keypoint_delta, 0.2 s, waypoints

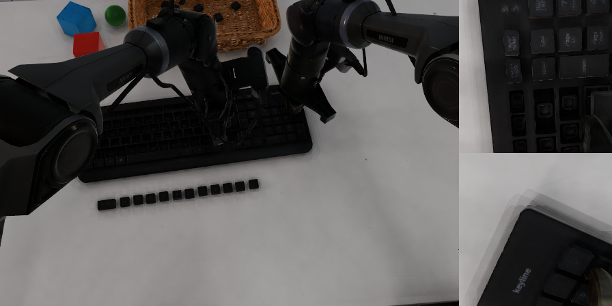R 120 650 410, 1 100 -2, 55 -2 -83, 3. L -11 629 376, 19 98 2, 14 -1 -99, 13. Camera 684, 0 90 44, 100 0 0

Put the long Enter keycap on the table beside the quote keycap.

R500529501497500504502500496 L500496500496501513500501487
